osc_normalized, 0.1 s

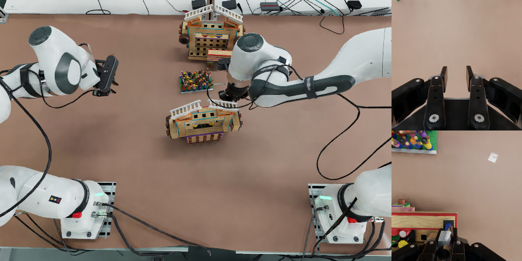R 386 -86 156, -1 0 -100, 19 -98 -1, 17. L 418 399 208, 10 -21 -97, -96 25 -16, 31. Camera -49 58 1044, 33 1 -95, 1 -100 -1

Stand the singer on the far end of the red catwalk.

[0.000, 0.002, -0.014, 0.000, 0.000, 0.000, 1.00, 0.000, 0.000, 0.000, 0.000, 0.000, 0.000, 0.30]
